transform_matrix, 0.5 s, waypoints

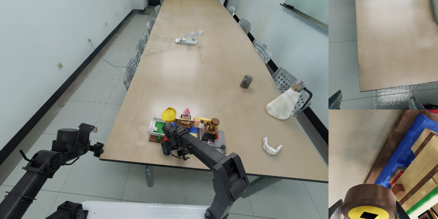R 342 -180 83, 39 -28 -88, 91 26 32, 52. L 269 251 203, 66 -15 -73, -24 -97 -2, 67. Camera -64 -69 820, 67 0 -74, 2 -100 2
right matrix: -0.136 0.912 0.387 0.342 0.927 0.255 -0.276 -0.180 -0.350 0.321 -0.880 0.083; gripper: 0.052
left matrix: 0.707 -0.240 0.665 0.269 -0.186 -0.971 -0.152 0.251 0.682 -0.016 -0.731 0.203; gripper: 0.067

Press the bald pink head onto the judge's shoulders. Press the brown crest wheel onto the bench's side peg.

right matrix: 0.157 0.803 0.576 0.335 0.964 0.003 -0.267 -0.174 -0.216 0.597 -0.773 0.101; gripper: 0.010
left gripper: 0.068
